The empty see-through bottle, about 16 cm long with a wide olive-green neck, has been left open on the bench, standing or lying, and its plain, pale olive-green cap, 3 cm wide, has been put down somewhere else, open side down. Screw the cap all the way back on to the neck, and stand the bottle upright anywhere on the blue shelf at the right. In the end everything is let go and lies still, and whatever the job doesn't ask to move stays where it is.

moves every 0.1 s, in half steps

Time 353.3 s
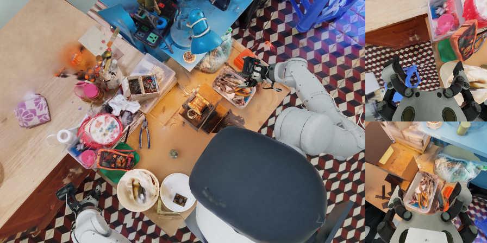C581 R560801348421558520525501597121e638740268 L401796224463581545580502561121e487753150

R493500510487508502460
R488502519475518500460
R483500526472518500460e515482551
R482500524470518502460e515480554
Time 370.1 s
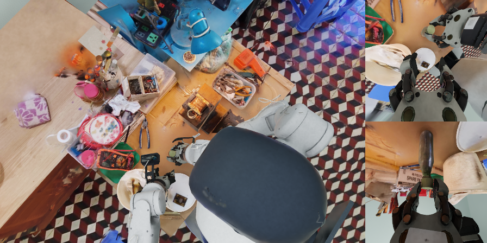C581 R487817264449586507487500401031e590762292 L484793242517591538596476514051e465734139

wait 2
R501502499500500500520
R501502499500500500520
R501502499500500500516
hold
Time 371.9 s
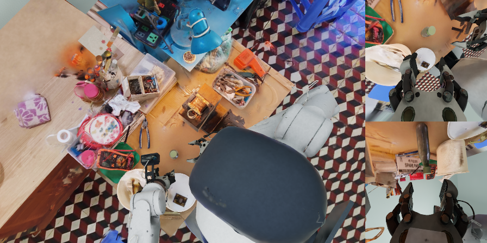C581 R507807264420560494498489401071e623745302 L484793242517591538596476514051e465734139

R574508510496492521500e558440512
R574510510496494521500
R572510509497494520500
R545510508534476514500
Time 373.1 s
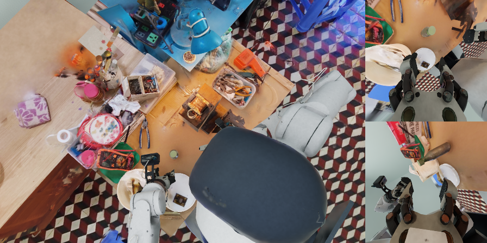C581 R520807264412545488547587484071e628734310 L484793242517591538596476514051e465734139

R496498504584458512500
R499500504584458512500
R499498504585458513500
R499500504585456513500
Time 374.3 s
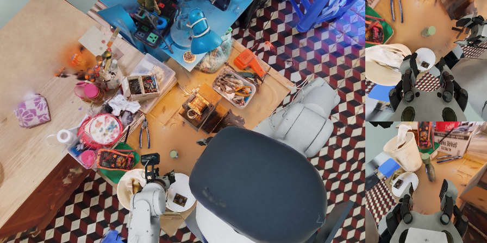C581 R513817262405530489495521598071e619745306 L484793242517591538596476514051e465734139

R458548501517496522500
R460542501516498521500
R465536499513498518500
R472530498510498515500
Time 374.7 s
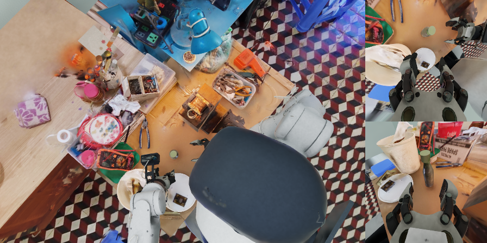C581 R507825262402517489491509599071e611754299 L484793242517591538596476514051e465734139

R483516500506500508500
R486512500504500507500
R486510500504498510500
R484512499506498508500
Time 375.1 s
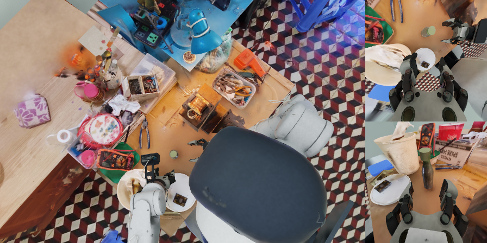C581 R504828262401512489490505599071e607757295 L484793242517591538596476514051e465734139

R486510500506500506500
R489508500504500507500
R489506500504500507500
R489508500504500504500
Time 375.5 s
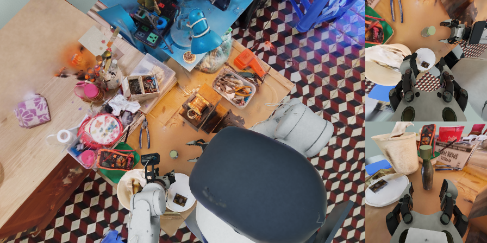C581 R503831262401509489489502599071e603759293 L484793242517591538596476514051e465734139

R489506500503498506500
R492504500
R494502500
R496498499
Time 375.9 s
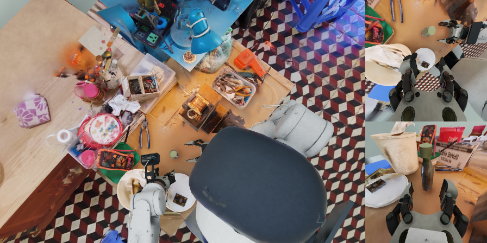C581 R502832262401507489489501599071e601761291 L484793242517591538596476514051e465734139

R497496500
R497496500
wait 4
R473502496
R452508492501502501500
R455506492
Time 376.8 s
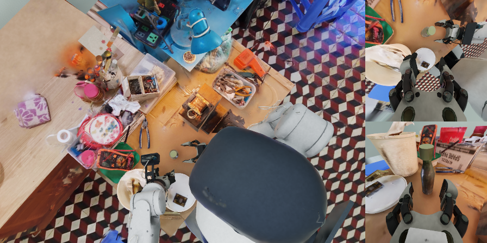C581 R496832261401506489489500599071e597762290 L484793242517591538596476514051e465734139

R463508495
R469510500
R469508500
R475508500
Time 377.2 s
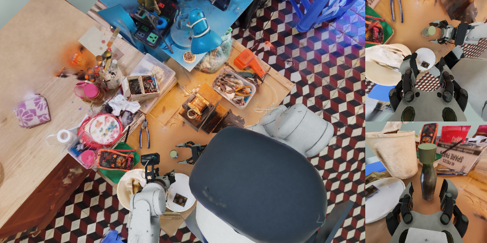C581 R491834260401506489489500599071e592763287 L484793242517591538596476514051e465734139

R483506500
R486504500
R487504502
R486502503
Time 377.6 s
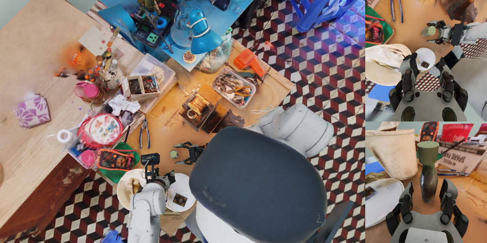C581 R488835260401507489489500599071e589764286 L484793242517591538596476514051e465734139

R486502503
R486504503
R487504502
R492500503500500500460
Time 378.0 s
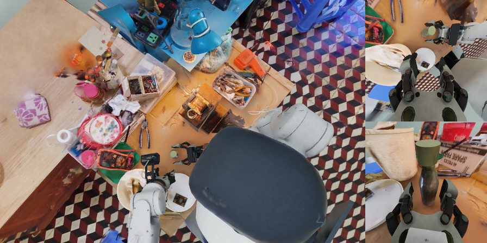C581 R486836260401507489489500599071e587764285 L484793242517591538596476514051e465734139

R496500504500500500460
R499500504500500500460
R500502503500500500460
R500502503500502500460
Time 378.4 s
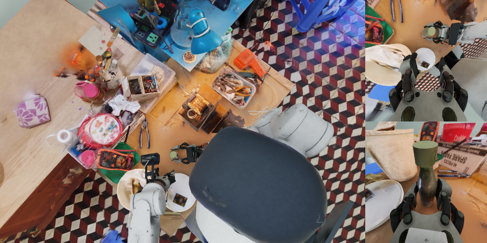C581 R485835260401506489489500599046e587764285 L484793242517591538596476514051e465734140

R500502503500502500460
hold
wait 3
R504486501511500494490 L510510507
R508470500521498490490 L520518514
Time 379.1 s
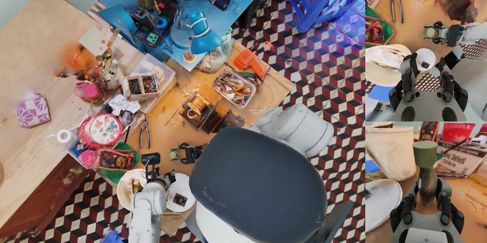C581 R485834260401510490489495599046e589764287 L485794243517591538596476514051e466735140

R521470495524496490490 L527524518499500499500
R530482493522496488490 L527524518
R530490490521496490490 L523522517
R524490493520496491490 L520518514e496510521
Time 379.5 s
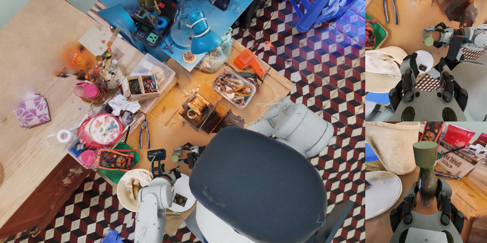C581 R489831259402519491487481597046e596761294 L489798246517591537596476514051e467739144

R518494493514498491490 L514514511e493504518
R511494494507498496490 L509508506
R510494496507498498490 L506506506
R510496498508498497490 L507508507
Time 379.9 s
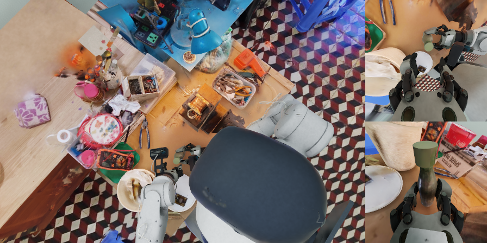C581 R492831258403524492485474595046e598759296 L491800247517591537596476514051e467740146

R510496496508498494490 L509508508
R508494497510498496490 L507508507
R508494497508498497490 L507508507
R510496498508498497490 L507508507497500500500
